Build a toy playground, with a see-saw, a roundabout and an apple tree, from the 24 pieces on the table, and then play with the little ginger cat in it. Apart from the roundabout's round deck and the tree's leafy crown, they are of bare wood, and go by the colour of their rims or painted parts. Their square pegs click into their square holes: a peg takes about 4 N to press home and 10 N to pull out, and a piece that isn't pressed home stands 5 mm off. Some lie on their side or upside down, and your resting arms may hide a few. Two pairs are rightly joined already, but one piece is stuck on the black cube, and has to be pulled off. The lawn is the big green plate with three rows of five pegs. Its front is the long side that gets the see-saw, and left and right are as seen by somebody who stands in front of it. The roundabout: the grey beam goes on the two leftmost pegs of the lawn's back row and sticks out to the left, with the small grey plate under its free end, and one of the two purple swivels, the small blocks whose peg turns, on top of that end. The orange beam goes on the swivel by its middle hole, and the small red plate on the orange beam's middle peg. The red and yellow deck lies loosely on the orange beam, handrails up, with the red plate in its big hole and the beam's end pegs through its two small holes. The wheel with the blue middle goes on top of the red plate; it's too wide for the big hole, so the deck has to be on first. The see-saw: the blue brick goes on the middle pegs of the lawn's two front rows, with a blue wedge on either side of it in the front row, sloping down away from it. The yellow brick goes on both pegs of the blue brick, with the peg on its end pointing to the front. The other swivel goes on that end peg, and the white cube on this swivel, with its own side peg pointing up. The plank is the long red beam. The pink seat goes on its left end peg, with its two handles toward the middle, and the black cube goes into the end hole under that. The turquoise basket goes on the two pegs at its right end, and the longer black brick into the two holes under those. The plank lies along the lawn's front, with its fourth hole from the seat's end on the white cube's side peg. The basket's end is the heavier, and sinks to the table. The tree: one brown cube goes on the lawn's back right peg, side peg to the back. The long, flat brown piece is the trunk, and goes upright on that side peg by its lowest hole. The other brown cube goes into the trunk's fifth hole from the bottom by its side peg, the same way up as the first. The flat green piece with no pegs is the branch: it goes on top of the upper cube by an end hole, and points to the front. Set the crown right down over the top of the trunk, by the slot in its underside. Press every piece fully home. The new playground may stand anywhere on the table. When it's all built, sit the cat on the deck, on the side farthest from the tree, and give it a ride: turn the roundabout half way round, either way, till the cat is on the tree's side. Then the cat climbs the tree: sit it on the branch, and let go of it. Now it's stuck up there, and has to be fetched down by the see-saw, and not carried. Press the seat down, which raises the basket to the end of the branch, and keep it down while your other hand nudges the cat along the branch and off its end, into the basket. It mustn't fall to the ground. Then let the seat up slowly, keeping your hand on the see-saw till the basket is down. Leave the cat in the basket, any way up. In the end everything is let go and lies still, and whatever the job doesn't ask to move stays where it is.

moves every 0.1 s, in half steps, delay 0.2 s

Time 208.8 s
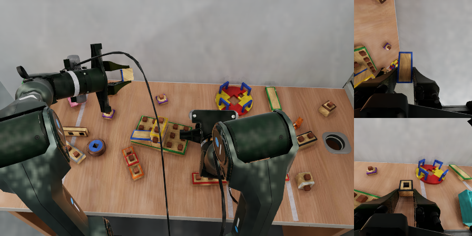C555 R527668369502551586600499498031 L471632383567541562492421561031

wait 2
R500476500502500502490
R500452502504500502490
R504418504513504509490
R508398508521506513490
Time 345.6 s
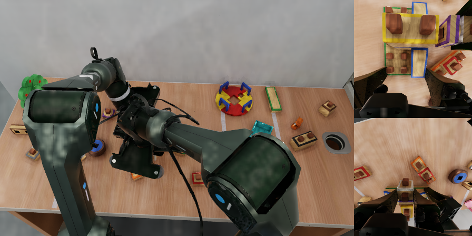C555 R487659342504596526404497527031 L477671365526596492473499404086

R502498504
hold
hold
hold
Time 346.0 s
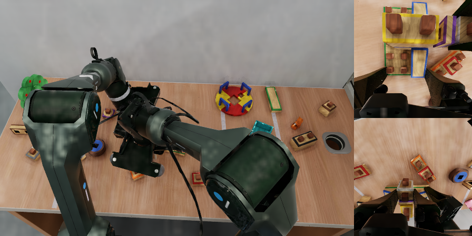C555 R488659343505596526404497526031 L477671365526596492473499404086

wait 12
R498498494
R497498488
R495498482
R495498482
R495500478
R497502476500500498490
R499506478
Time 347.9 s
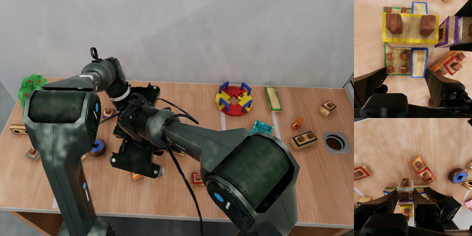C555 R487659342504596526404497527031 L477671365526596492473499404086

R503510480
R507510484496500494490
R507508486496500494490
R507508486
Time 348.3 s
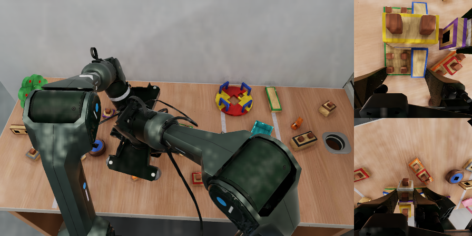C555 R486658341504596527404496527031 L477671365526596492473499404086

R505508488
R503508490
R504506492
R504504496
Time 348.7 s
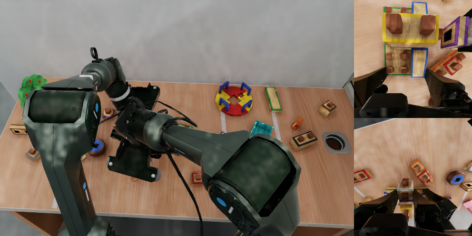C555 R486659339505596526404498527031 L477671365526596492473499404086

hold
hold
hold
R500500506502500502490
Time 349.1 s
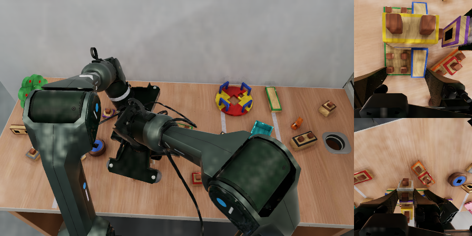C555 R487659339506596526404499527031 L477671365526596492473499404086

R503500512
R501498516
R501498516
R499498514
R497498512
R495498510
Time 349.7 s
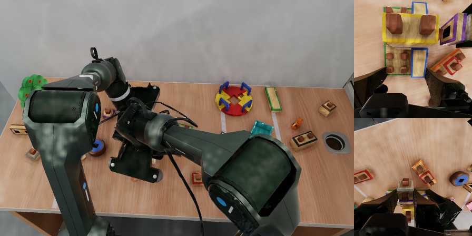C555 R488659340507596526404499528031 L477671365526596492473499404086

R493496510
R493496510
R492496508
R494496508
R494498506
R496498504
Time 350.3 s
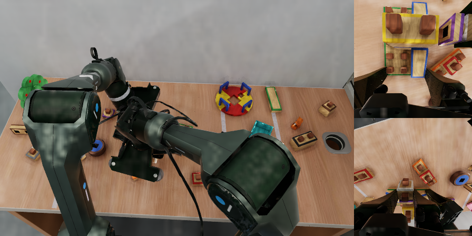C555 R488659340506596526404499527031 L477671365526596492473499404086

hold
hold
hold
hold
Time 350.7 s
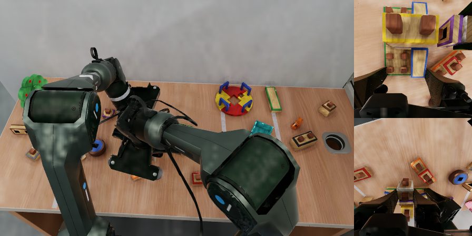C555 R487659341506596526404498527031 L477671365526596492473499404086

R500496500
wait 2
R502498502
R502500504
R504500506
R504502506
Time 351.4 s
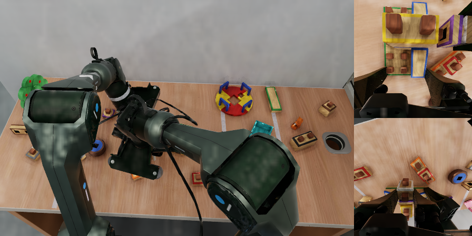C555 R487658342505596527404498527031 L477671365526596492473499404086

R505500510
R505500510
R505498510
R504498508
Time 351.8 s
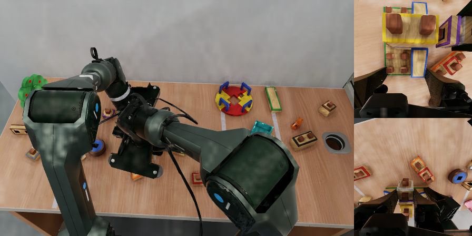C555 R487659342505597526404498527031 L477671365526596492473499404086

R502496506
R500496504
R500496504
R500496504
R500498502
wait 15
L500500500500500500515
L500500500500500500515
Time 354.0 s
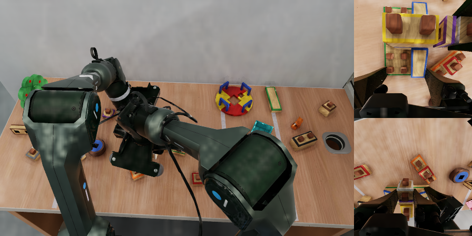C555 R488659343506596526404498527031 L477671365526596492473499404086

L500500500500500500513
hold
hold
hold
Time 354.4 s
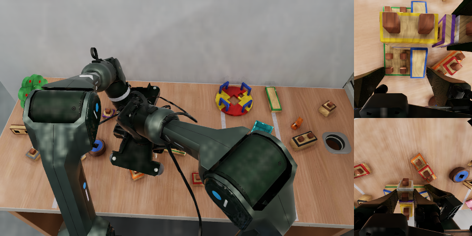C555 R488659343506596527404499527031 L477671365526596492473499404099

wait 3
L480486505
L458474510
L443462515
L437454517
L445450515502500500500
L455452512504500502500
L461440516512492501500
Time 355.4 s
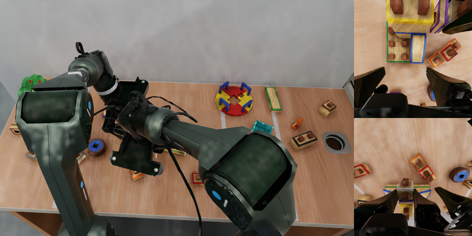C555 R488659343506596526404499527031 L467666368526596492474499403099

L463422522520484501500
L463408522526474501500
L463402520526468501500
L469410516522460497500
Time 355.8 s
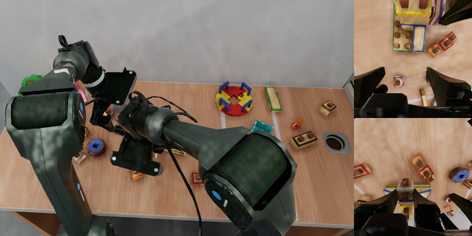C555 R488659343506596526404498527031 L461657371525597501480507402099

L473420513518456493500
L480432507511454489500
L486442505509452487500
L492450502505450486500
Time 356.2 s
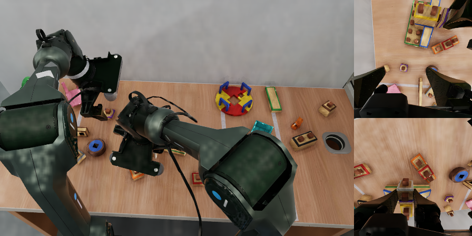C555 R488659343506596526404498527031 L455646372523596515502515401099

L496456502503450484500
L498464500501450482500
L500468500499452480500
L502472498497452478500
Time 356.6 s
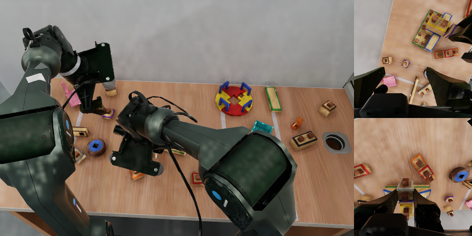C555 R488659343506596526404498527031 L453641372524594522528515405099

L504474498497452478500
L504478498495452478500
L506478496495452478500
L504478498493452478500
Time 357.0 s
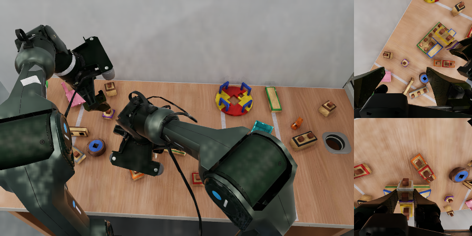C555 R488659343506596526404498527031 L453639372527593526553508415099

L506480498493452478500
L506480498493454478500
L506482498493454476500
L506482498493454476500
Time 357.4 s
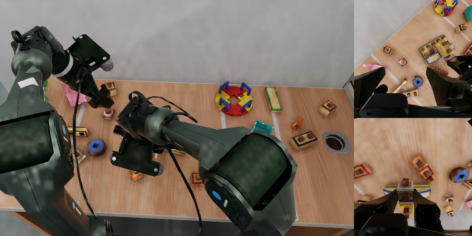C555 R488659343506596526404498527031 L453639371529592528573498431099

L506482498491454476500
L508482498491454476500
L508484498491454476500
L510484495489454477500
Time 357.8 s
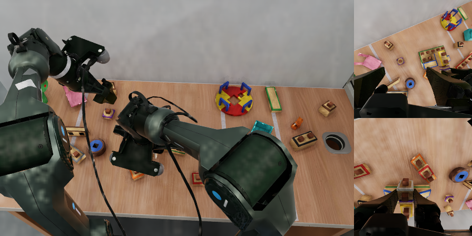C555 R488659343506596526404498527031 L453638371531590529586486452099

L508484498489456477500
L508484498489456477500
L508486498489456475500
L510488495489456475500
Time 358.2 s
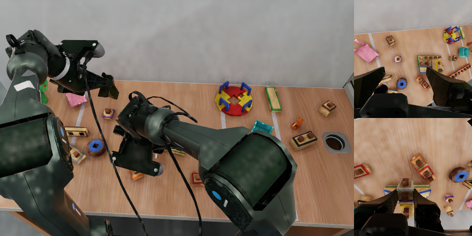C555 R488659343506596526404498527031 L453638371533589530593474475099

L510488497487456475500
L510488497487456477500
L510486499487458477500
L510488497487458477500
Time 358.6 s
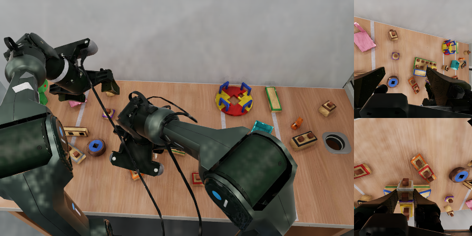C555 R488659343506596526404498527031 L454639370536588531592462501099

L510488497487458475500
L510492497485458475500
L510492499485458475500
L510492499483458475500
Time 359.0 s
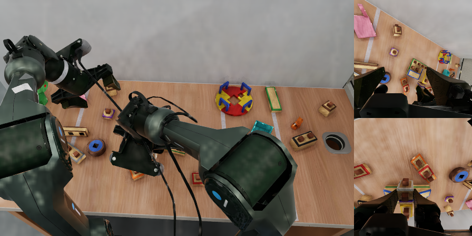C555 R488659343506596526404498527031 L455639370539587531584453525099

L510494499483458475500
L512498499481460475500
L512502499479460475500
L514504499479462475500
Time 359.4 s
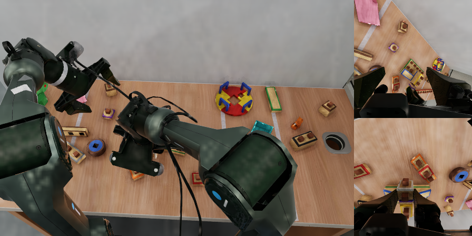C555 R488659343506596526404498527031 L456639369541585532570448548099

L514508499477462473500
L516510499477462473500
L516512499475462473500
L520516499473464473500
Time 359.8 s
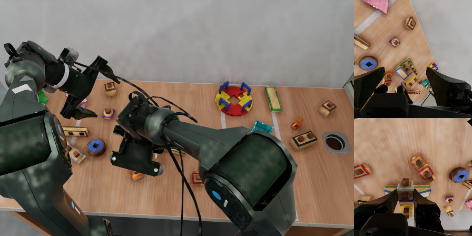C555 R488659343506596526404498527031 L458642369545584530552448568099

L522520501471466476500
L526530499469470476500
L530538498465472476500
L540552494463480476500
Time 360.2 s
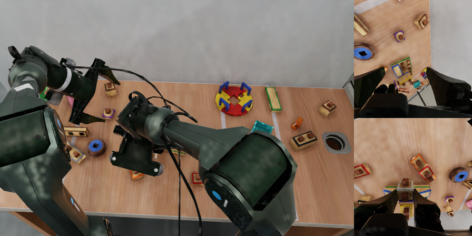C555 R488659343506596526404498527031 L459646369549583526531455584099

L546556494463486478500
L538542494473492483500
L536534492477496487500
L532528492481498489500
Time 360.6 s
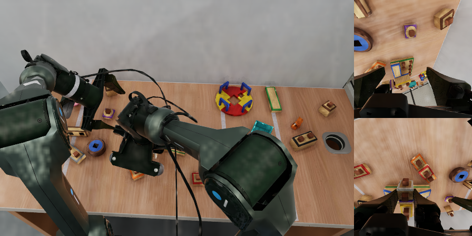C555 R488659343506596526404498527031 L464656368555582515518471594099

L530526492483500489500
L528522493485500489500
L526516493487502491500
L524512495490502493500
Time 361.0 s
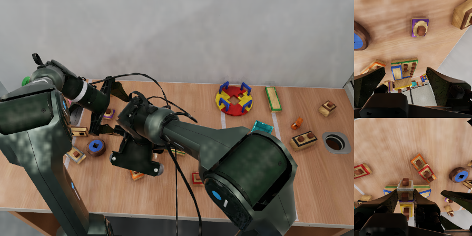C555 R488659343506596526404498527031 L467661367558581508516479596099

L522508495492502494500
L520506495492500494500
L520506495494500494500
L518508495492502494500
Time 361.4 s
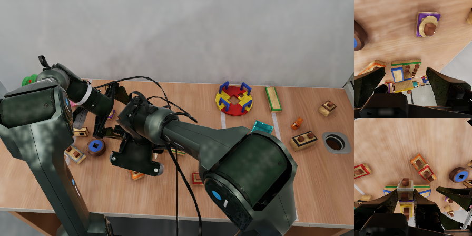C555 R488659343506596526404498527031 L469664366559580504517483597099

L516504497494502494500
L514498499496500494500
L512492501
L510490503
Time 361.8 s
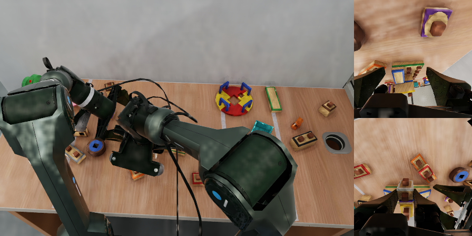C555 R488659343506596526404498527031 L470667365560580500517487598099

L510490501
L510490501
L508492504
L506494504
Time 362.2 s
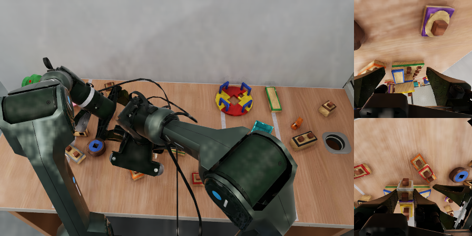C555 R488659343506596526404498527031 L471666365561579500517487598099

L502496504
hold
hold
hold
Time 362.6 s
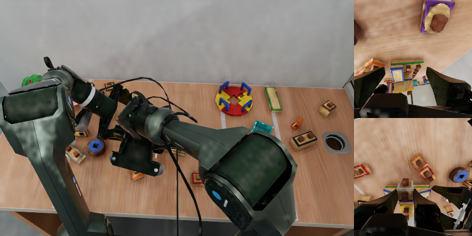C555 R488659343506596526404498527031 L472666365562579500516487598099

L510508499502500502500
L520514499
L524518499
L520518499
L516516499
L512516499
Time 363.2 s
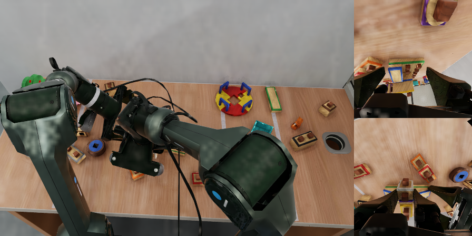C555 R488659343506596526404498527031 L475667365562578500517487598099

L512518497
L512518497
L512518497
L508516500
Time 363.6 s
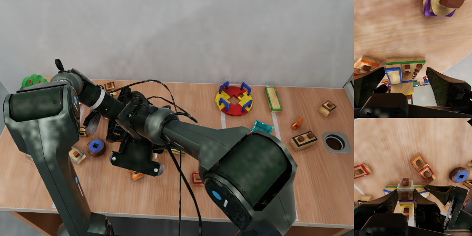C555 R488659343506596526404498527031 L478668365562578500516487598099

L504512500
L500510500
L498508498502500504460
L496510498502500504460
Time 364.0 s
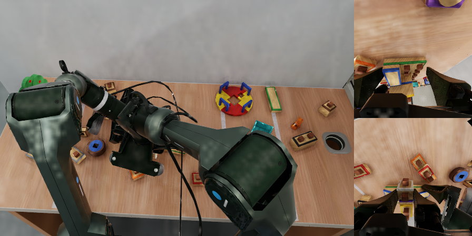C555 R488659343506596526404498527031 L479669365562578500516486598099

L496508498502500502460
L496508498502500502460
L498508498500500502460
L498508498
